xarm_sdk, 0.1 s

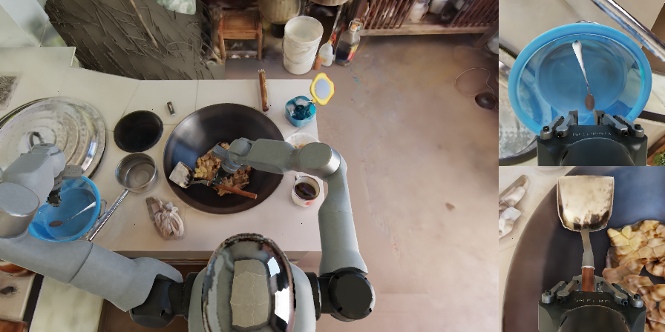R 466 184 -13, -9 48 -87, 91 -32 -27, 19. L 316 713 194, -12 40 -91, -96 -28 0, 25. Camera -12 -9 1210, 42 2 -91, 0 -100 -2
right.set_servo_cartesian([465.9, 183.5, -12.8, -162.8, -24.2, 63.7])
right.set_gripper_position(162)
left.set_servo_cartesian([316.3, 713.2, 194.2, 179.9, 24.8, -74.0])
left.set_gripper_position(212)

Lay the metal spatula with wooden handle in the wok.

right.set_servo_cartesian([465.8, 184.3, -22.3, -162.6, -24.1, 63.5])
right.set_gripper_position(323)
left.set_servo_cartesian([316.5, 713.2, 194.3, 179.9, 24.8, -73.9])
left.set_gripper_position(211)
